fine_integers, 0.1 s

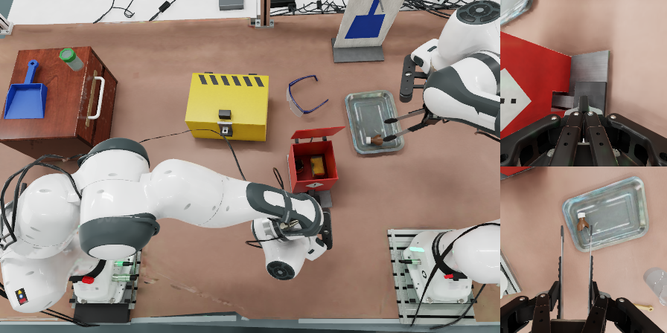R 372 -467 259, -5 -21 -98, 96 -26 1, 50. L 167 -161 26, 61 -38 -69, -78 -12 -62, 0. Camera -39 5 1038, 32 4 -95, -1 -100 -5
37181,-46678,25909,23810,18172,-2529,4997,16745,-16145,2626,-19102,19536,-11257,0

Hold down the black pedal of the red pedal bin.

38008,-47317,24013,23491,18583,-2648,4915,16786,-15837,1142,-19226,19570,-10992,45
